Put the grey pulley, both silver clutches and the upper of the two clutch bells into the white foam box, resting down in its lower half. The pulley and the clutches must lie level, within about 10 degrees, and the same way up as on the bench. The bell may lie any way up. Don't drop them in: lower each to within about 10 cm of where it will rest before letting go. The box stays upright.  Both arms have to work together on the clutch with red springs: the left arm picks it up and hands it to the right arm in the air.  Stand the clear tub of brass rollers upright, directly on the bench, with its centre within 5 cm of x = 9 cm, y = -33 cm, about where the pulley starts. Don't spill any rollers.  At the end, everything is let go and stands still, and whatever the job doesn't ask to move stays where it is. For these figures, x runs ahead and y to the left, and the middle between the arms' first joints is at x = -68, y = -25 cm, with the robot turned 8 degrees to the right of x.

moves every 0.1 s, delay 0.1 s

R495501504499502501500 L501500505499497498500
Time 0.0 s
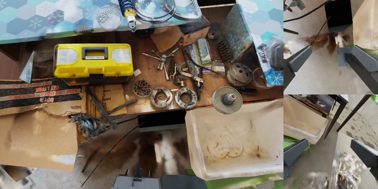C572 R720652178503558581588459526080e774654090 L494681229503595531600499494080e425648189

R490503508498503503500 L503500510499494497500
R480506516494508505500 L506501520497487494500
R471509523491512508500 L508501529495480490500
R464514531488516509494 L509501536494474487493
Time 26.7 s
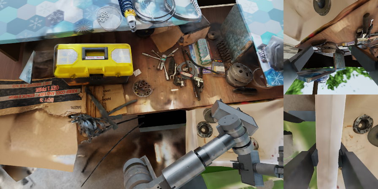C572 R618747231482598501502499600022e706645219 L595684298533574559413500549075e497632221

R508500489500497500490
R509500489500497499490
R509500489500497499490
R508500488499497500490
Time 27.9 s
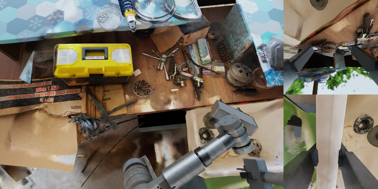C572 R625747221482598500490498600022e712643217 L595684298533574559413500549075e497632221

R500500499499500500525
R500501500500500500510
hold
hold
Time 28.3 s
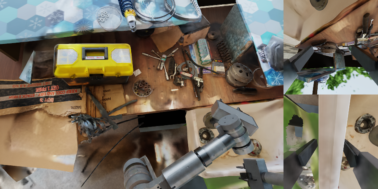C572 R625748220483598499491500600046e712643217 L595684298533574559413500549075e497632221

hold
R500493500
R500486500
R499473506501504501500
R498463511501509502500
R496475526502522504509
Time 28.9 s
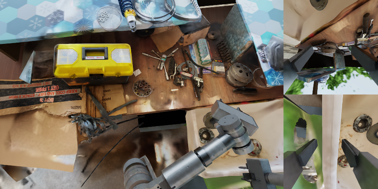C572 R625738222482598500497500600046e714639215 L595684298533574559413500549075e497632221

R494491539502534506509
R496500542502536507509
R496502543503535507507
R495513545506535506506e481487498
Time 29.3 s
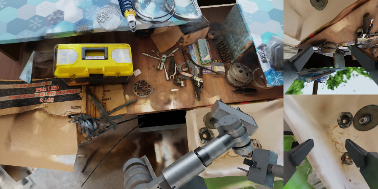C572 R623736237475596513544499590060e714635213 L595684298533574559413500549075e497632221

R493524547508535506500e467488500
R493536546511532506500
R492544545513530505500
R492547543512529504505
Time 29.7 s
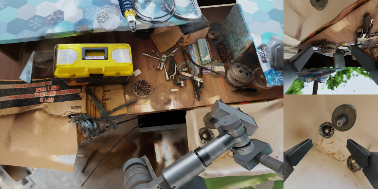C572 R621749262481588543589496546065e697634215 L595684298533574559413500549075e497632221

R490549542512529505505
R490544536511524504500
R489540528508520503500e471560515
R492528518505514503500e491552513
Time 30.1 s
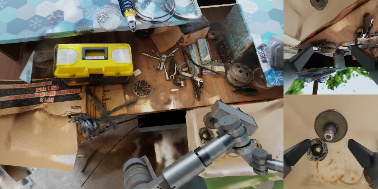C572 R619765280498577563600497508069e678647219 L595684298533574559413500549075e497632221

R494521507502509503500
R497510503501504501500
R498503500e502507502
Re504504502
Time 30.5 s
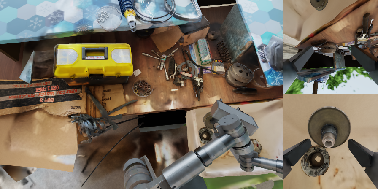C572 R618770282501576565600500500069e675658222 L595684298533574559413500549075e497632221

hold
hold
hold
R500506504
R499513508
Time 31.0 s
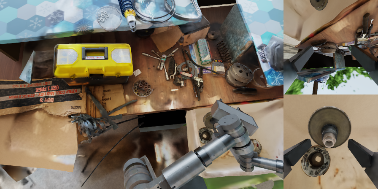C572 R618771283500576565600500499069e676661222 L595684298533574559413500549075e497632221

R499523514501499500494e507533505
R500530520501499500494e508543506
R500528514
R501519510
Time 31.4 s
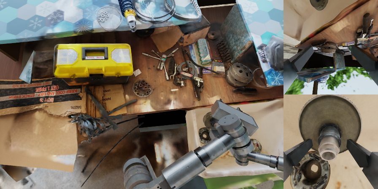C572 R618780289500575566600499501065e677670224 L595684298533574559413500549075e497632221

R500509504500500500460
R500502501500500500460e504508501
R498500500500500500460e504506501
R500502499500501500460
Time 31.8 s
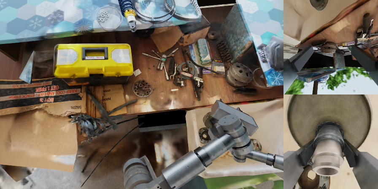C572 R618783292500575566600499501045e678675224 L595684298533574559413500549075e497632221

R500501499500500500460
R500501500500500500460
R501500500
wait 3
R501493499497500500490
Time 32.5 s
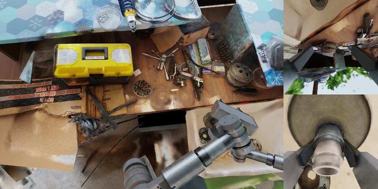C572 R618783292500575566600499500045e678675224 L595684298533574559413500549075e497632221

R503486498495500500490
R512480494490500500490
R520475491484500500490e535485504
R532482487476502500490e542494503
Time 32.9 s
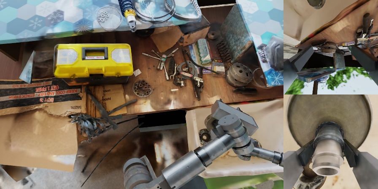C572 R620779287500584555600499502045e684672224 L595684298533574559413500549075e497632221

R540493481470502500490
R542502480468502500490
R542508480468503500490
R536519482472502500490
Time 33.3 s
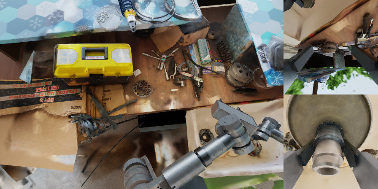C572 R637777277501599512600499502045e696675225 L595684298533574559413500549075e497632221

R529527485475502500490
R518526491484502499490
R506521497494502500490
R500515497
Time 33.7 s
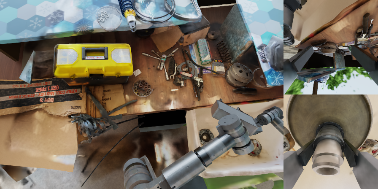C572 R648786272501598482600499500045e691687224 L595684298533574559413500549075e497632221

R499513498
R499507499
hold
hold
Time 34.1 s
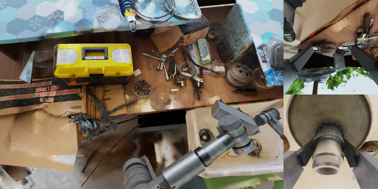C572 R648791271500598481600500500045e689690224 L595684298533574559413500549075e497632221

hold
R500499501500499500520
R500499501500500500520
R499500500500500500513
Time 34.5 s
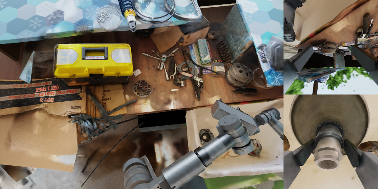C572 R648790271500598481600500500057e689690224 L595684298533574559413500549075e497632221

hold
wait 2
R500493501
R500486501
R500470504
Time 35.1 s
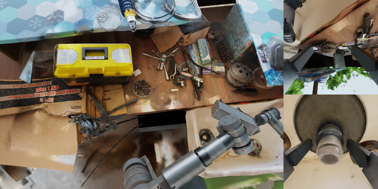C572 R647787271500598481600500501064e690687224 L595684298533574559413500549075e497632221

R500456506
R505443508508495502493 L502500502502502503500
R511436508515490504493 L503501504504504505500
R520431507519487505488 L506502507509510509500
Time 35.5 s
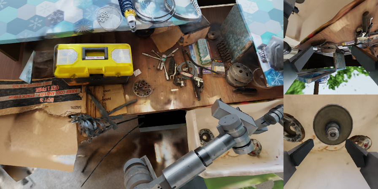C572 R647769273499599488600502506059e698675224 L595685299532574560414497550075e498632221

R522431507522486505490 L507502510513515514500
R521431507523485506487 L509504512515518517500
R519430510523485507488 L510504513517520519500
R516432517525484510485e557462465 L509505513518520519500
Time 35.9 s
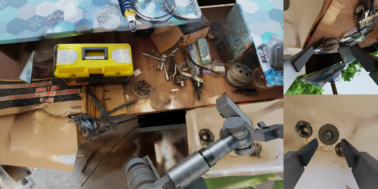C572 R655738275489597523595503532040e728653214 L599685305532565569436462567075e500632221

R512434524527484512488e557475463 L510504513518520519500
R509439535527485515485 L509505513518520519500
R503445542526484518488 L509505513518520519500
R500456548525485520487 L508505513517519519495
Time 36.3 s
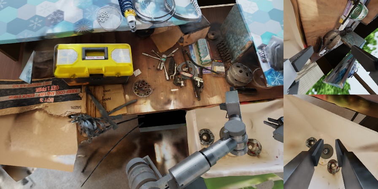C572 R655710290459574553581503559019e748651203 L604686310538553575474428564075e502634222

R496462553524485521490 L508505513517519519495
R489475552520488519489 L510506515518519519500
R481488549516491518491 L511506518518520518500
R472501539511494514500 L516509527517513510500e510524510
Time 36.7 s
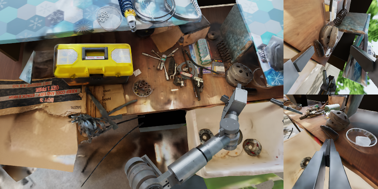C572 R650695312431538561566497575000e752673203 L609688317549543576516410541071e503639224

R467511531505496511500 L521513536516507502500
R473511519503497506500 L519514524510504499500
R481508511501499504500e482514509 L511511514504500498500
R490504504 L506506506
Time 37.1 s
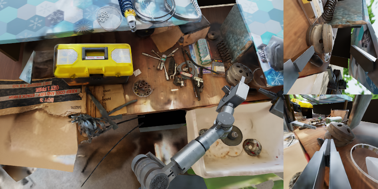C572 R641698322425527561563499578000e743688209 L614692328553531579518405525071e508647227

R497502500 L503503500
hold
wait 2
L505501503
L509502506501500499500
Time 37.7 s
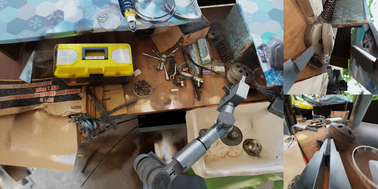C572 R640698322425525561563500578000e741689210 L616692329553530580517404524071e510650227

L512503508502499499500
L513504509
L512503509501500500500
L509501510
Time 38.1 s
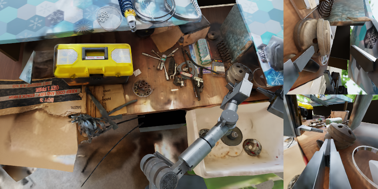C572 R640698322425525561563500578000e741689210 L621692333553527581515404523071e516653227

L507501509501500500500
L506501507e509511500
L505498506501499500488e507508500
L504494506500499499488
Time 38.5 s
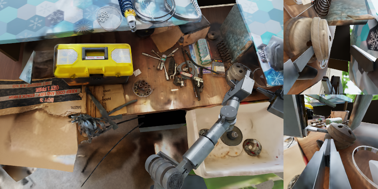C572 R640698322425525561563500578000e741689210 L623693337552526581515403521064e522656227

L505490506500500499486
L504488507501499499489
R494502504 L503488509501498499489
R488504507 L503490510501498500491
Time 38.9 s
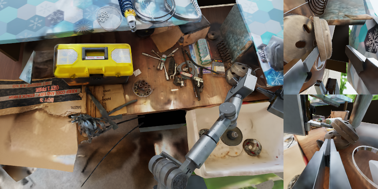C572 R640698323425525561563500578000e740689211 L625690339551526582514403522050e525658226

R477506511 L501494511501498500492
R471508515 L500498512500498499494
R472507513 L499504511499498499495
R475505510 L498509509
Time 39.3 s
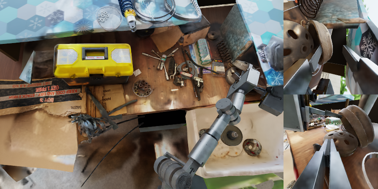C572 R630701329425526561563500578000e731690215 L625686345549524584513403520039e530663225

R480503509 L500512504500499500495
R482502507 L500514501500499500495
R485501506 L501512499500500501494
R486500505 L501511499
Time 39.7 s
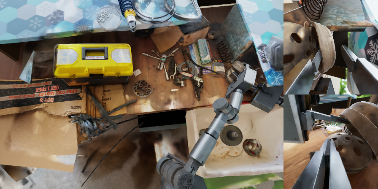C572 R624702332425526561563500578000e723691218 L625690346548524584512403521034e532667225

R492500503 L500506499
R497500500
hold
hold
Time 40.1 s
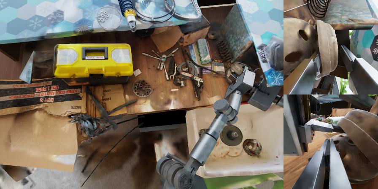C572 R621702334425525561563500578000e720691219 L626693345548525584512403522032e532667225

hold
R500503500 L500500500500500500468
R500507500 L500500500500500500468
R500508500 L500500500500500500476
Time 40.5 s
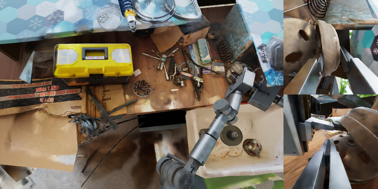C572 R621702334425525561563500578000e720692219 L626694345548525584512403522024e532667225

R500509500 L500500500500500500476
R500507500 L500492500502500499476
R500504500 L499485499503500498490
R500504500 L495469497506499498490
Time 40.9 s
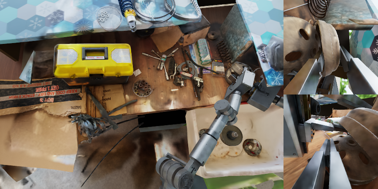C572 R621702334424524561563500578000e720693219 L626693345548524584511403521024e531665225

R500504500 L490453497509498497490
R502498499 L482447492509499498490
R502491498 L475452487506499498490
R519490490 L472467475499499501490
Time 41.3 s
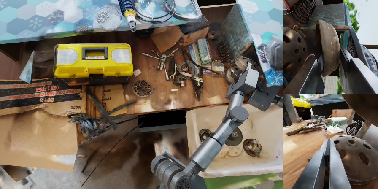C572 R621703333425525561563500578000e721692219 L620677343547513587507401511024e524652225

R536489482 L471477464493500503490
R545491481 L478482472494500503490
R547492481 L485485485497500502490
R535495486 L493492494e489496499
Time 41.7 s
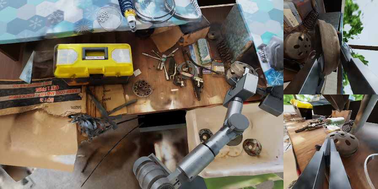C572 R636699324424525560562500578000e735690213 L609669331546522586511402519024e509637223

R523497493 L497496499e494503502
R510499497
R503500499
hold
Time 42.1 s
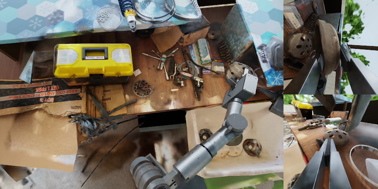C572 R642698322425525561563500578000e742689210 L609668330546522586511402519024e507636223

hold
hold
L499500494498501501490
L498501487495502503490
L495501472489505507490
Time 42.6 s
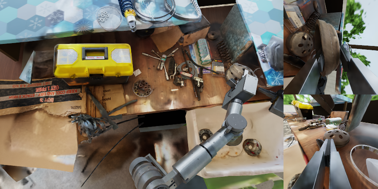C572 R642698322425525561563500578000e742689210 L609669328546525585512403522024e505635222

L493501459485507510490
L492500448481509511490
L493504440478511513490
L500509438480512514490
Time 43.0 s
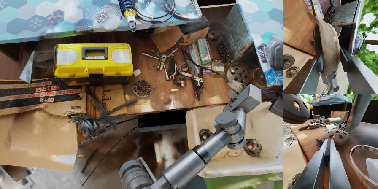C572 R642698322425525561563500578000e742689210 L605672308548554569534416542024e498629219

L505514438481512515490
L509517439483513517490
L513520439485513517490
L514525441485513517490
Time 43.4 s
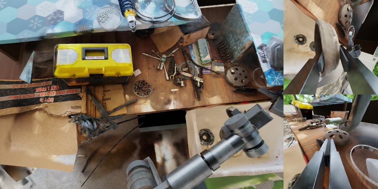C572 R642698322425525561563500578000e742689210 L604678282540582541562442554024e502628218

L513530442485514517490
L513539449487513516490
L511547455489513515490
L508555465491512513490
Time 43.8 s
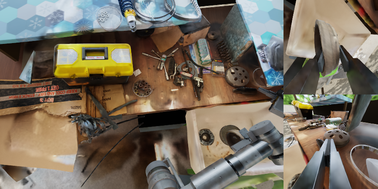C572 R642698322425525561563500578000e742689210 L608691259523596517583471548024e516630218

L506561473492511511490
L504566482494510509490
L503567489496510508490
L501568491496509507490
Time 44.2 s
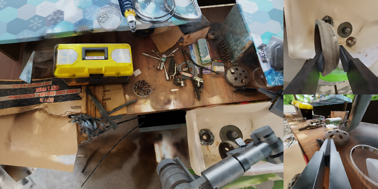C572 R642698322425525561563500578000e742689210 L610717249509599505593489535024e527642220

L501568492496508506490
L500568493497507506490
L500568494498505505490
L501566494498503502490
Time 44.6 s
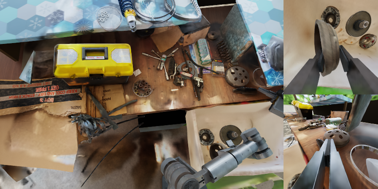C572 R642698322425525561563500578000e742689210 L610745247501600501597499525024e534657223

L501565496
L499554496
L499542496
L499530497
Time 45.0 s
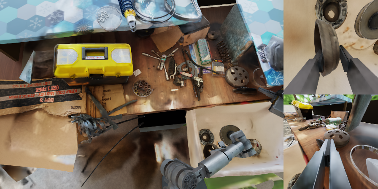C572 R642698322425525561563500578000e742689210 L610771246500600500597500524024e536672223

L500522497
L500517498
L500515499
L500508499500501501521
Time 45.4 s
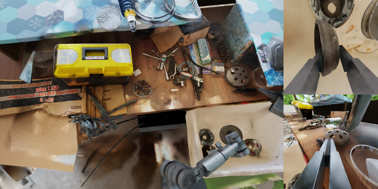C572 R642698322425525561563500578000e742689210 L609779246500600500597500524024e537678223

L500502498500501501521
L501500499500501500512
hold
hold
